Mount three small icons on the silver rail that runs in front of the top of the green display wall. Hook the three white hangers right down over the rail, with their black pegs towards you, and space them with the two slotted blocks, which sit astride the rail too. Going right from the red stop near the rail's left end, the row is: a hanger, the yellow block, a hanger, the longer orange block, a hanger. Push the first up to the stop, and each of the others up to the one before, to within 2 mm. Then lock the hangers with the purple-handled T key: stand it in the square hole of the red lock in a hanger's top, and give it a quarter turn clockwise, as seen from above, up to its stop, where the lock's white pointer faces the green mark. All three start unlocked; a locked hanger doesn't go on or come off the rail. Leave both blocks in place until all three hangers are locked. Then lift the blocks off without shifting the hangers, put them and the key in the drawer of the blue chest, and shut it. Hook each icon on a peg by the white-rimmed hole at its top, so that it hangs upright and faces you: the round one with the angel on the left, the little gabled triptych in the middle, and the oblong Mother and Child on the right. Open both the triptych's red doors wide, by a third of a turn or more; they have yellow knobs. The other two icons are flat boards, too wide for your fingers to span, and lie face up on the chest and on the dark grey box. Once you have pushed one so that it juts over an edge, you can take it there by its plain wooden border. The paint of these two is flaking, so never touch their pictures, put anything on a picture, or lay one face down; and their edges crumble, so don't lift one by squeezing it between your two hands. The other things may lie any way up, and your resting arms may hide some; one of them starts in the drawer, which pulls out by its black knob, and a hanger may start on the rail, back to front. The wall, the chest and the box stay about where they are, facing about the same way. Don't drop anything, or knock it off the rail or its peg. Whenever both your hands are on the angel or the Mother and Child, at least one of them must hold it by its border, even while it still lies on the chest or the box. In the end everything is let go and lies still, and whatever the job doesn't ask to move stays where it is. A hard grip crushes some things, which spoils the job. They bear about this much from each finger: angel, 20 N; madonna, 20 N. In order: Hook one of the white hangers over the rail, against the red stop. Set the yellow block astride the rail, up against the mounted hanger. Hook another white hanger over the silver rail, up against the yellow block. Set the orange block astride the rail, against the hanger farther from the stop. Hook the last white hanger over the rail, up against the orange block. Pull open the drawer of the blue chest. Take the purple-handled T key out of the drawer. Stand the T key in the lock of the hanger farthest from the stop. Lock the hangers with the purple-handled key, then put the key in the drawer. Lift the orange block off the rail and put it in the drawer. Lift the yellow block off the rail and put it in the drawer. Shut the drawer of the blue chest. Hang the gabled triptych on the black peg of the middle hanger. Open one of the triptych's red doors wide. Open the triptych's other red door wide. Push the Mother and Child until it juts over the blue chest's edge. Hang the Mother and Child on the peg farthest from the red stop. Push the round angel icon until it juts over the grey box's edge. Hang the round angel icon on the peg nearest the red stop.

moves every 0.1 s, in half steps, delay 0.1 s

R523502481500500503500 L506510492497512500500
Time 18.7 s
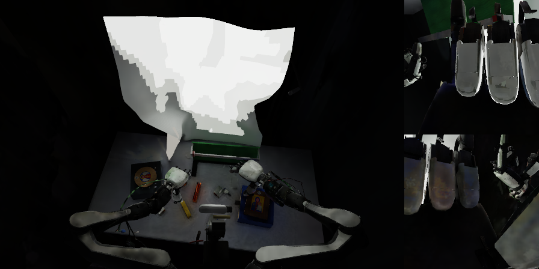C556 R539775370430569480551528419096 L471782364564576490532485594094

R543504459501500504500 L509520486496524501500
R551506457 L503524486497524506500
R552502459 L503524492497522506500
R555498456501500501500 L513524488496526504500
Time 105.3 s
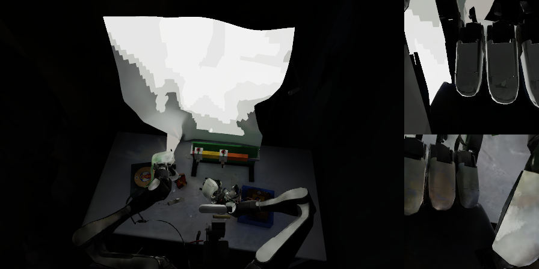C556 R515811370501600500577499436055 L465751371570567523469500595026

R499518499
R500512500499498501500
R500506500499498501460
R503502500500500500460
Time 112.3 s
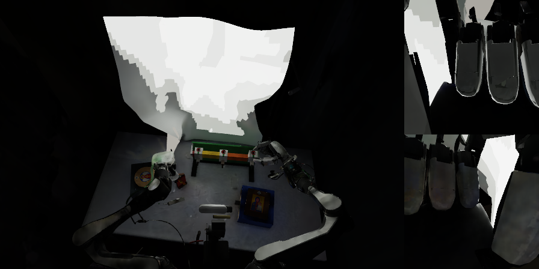C556 R561766401400499509491505401036 L465751371570567523469500595026

R501512501
R501512501
R501516501
R501518501
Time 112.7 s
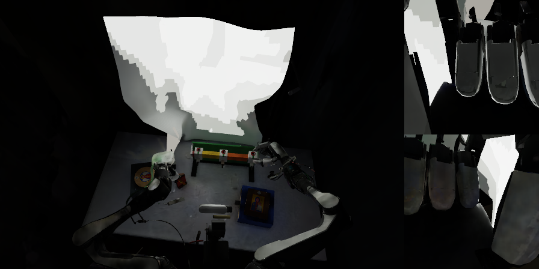C556 R561769401400499509491505401036 L465751371570567523469500595026

R500510503
R501504501
hold
hold
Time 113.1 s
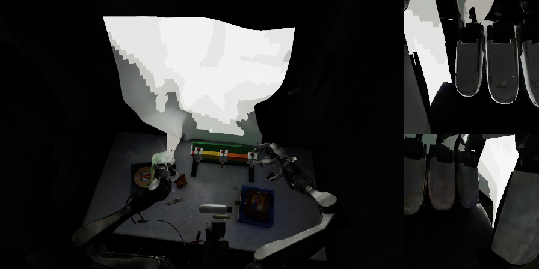C556 R561771401400499509491505401036 L465751371570567523469500595027

R497498503
R493498501
R490498501
R489496503499500501490
R491496503
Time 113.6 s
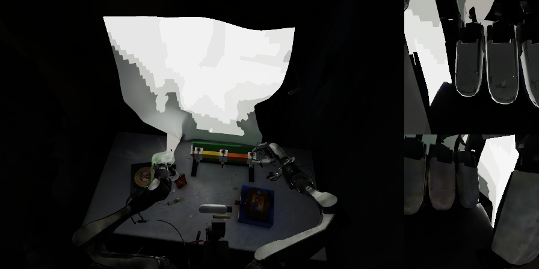C556 R560771401400500509491505401036 L465751371570567523469500595027

R496496501
R497496503
R497496503
R497496503
R497496503
R499496501
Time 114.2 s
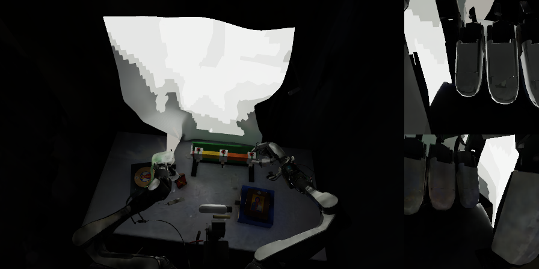C556 R560771401400500509491504400036 L465751371570567523469500595027

R499496501
R499496501501500501517
R499498501501500501517
R499498501501500501514
R499502499500500500508
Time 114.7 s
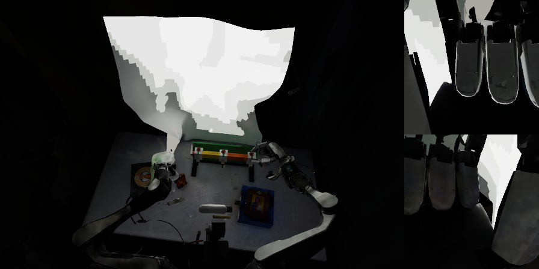C556 R559770402400499509491506401040 L465751371570567523469500595027

R502508496497498497506
R503508497497500497505
R504506499500500497505
R501502499500500500505
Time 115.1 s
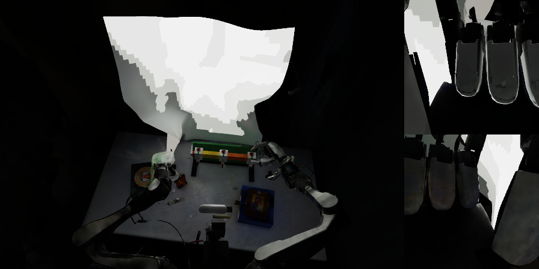C556 R559770402400498509491506401042 L465751371570567523469500595027

R501502499499500499505
hold
hold
hold
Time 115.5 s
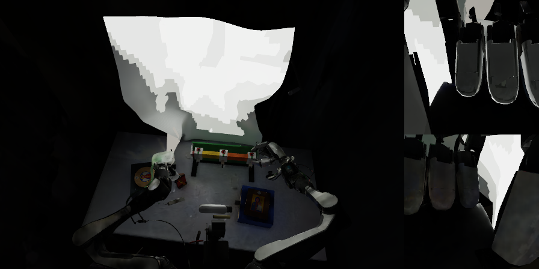C556 R559770402400499509491505401043 L465751371570567523469500595027

hold
R500484500 L523518495500504497500
R500470500 L544538491499510496500
R501472501 L536538488497510500500
R504472502 L540540487500512500500
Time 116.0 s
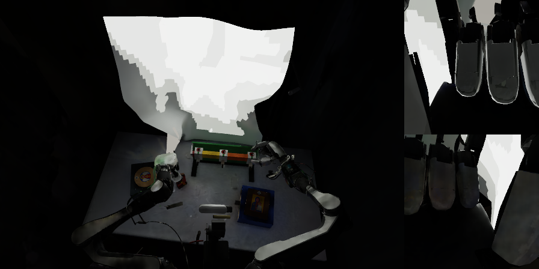C556 R559767402400500509491505401043 L469755370573565521471501596027

R501474499 L548544490501512499500
R499472499 L554552484499516499500
R501480501 L557554484499518499500
R500492500 L557554484499516499500
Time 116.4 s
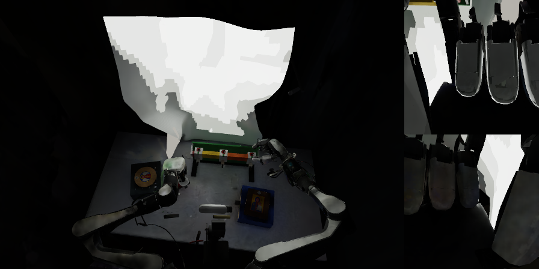C556 R559763402400500509491505401043 L476761369576563518476501597027

L554554484499516499500
L557554484499516499500
L558556486499516499500
L557554487499516499500
